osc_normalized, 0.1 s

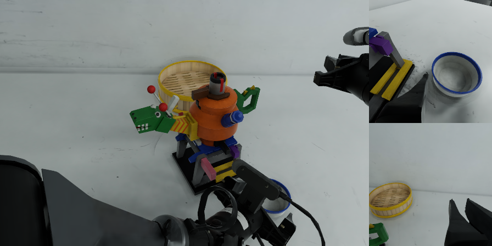R 472 -278 263, 98 6 -19, 7 -100 5, 20. L 296 -146 51, 61 -62 -49, -71 -70 0, 97. Camera 14 19 515, 74 -1 -67, 0 -100 1

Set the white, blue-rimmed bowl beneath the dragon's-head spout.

[0.000, 0.000, 0.000, 0.000, 0.000, 0.000, 0.61, 0.016, -0.017, -0.015, 0.000, 0.000, 0.000, -0.96]
